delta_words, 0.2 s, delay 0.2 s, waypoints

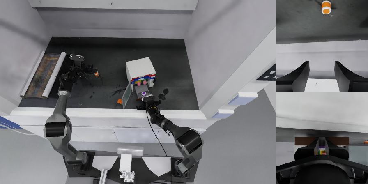R 62 912 480, -25 50 83, -96 0 -29, 14. L -311 738 627, 16 53 83, -98 0 18, 46. Camera 940, 1 86 51, 100 -1 0

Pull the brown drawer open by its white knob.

R down 2 away 2 tipaway 0 open 13 L right 0 tipnear 1 open 1
